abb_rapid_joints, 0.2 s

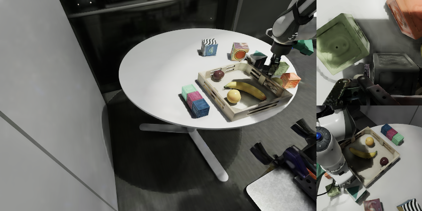R joints -23 38 0 -116 0 153 -56, 547 -231 30, 0 0 -100, -58 82 0, 71. Camera 147 533 547, 65 -25 -72, -42 -90 -7
MoveAbsJ [-23.1,37.5,0.4,-115.7,-0.4,153.3,-56.4], vmax, fine, tool0;
g_MoveTo 70.7;

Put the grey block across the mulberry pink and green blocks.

g_MoveTo 30.9;
